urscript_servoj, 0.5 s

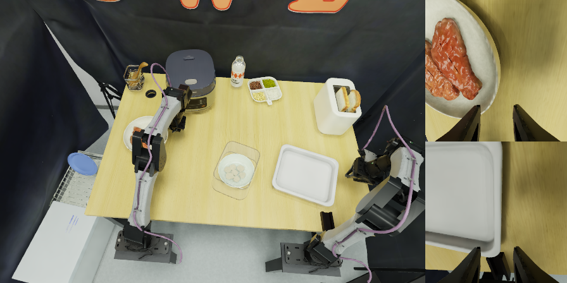R joints -36 104 85 -75 -14 -20, 279 -468 128, 7 24 -97, -27 -93 -25, 29. L joints -12 141 132 -84 -19 -13, 463 278 92, 1 33 -94, 1 -94 -33, 28. Camera -100 49 1009, 49 3 -87, 7 -100 0
servoj([-0.6258, 1.8192, 1.4773, -1.3142, -0.2374, -0.3516]) # right
rq_move(171) # right
servoj([-0.2028, 2.4547, 2.2952, -1.4733, -0.3375, -0.2234]) # left
rq_move(176) # left

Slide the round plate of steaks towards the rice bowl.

servoj([-0.1717, 2.4544, 2.1478, -1.3159, -0.3360, -0.1887]) # left
rq_move(175) # left
